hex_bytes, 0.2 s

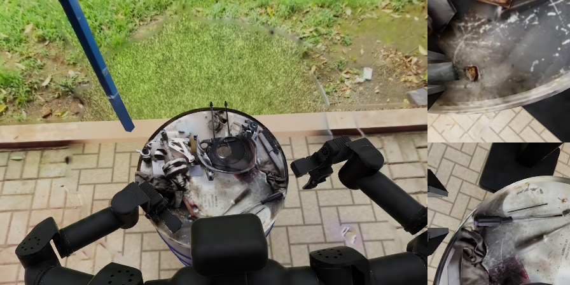R 294 1096 412, -28 95 -12, -40 0 92, 38. L -222 1231 334, 1 100 0, -71 1 -70, 31. Camera 1245, -2 89 46, 100 2 0

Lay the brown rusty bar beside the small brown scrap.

800800800800800800A4B7F07F77E5800800800B22
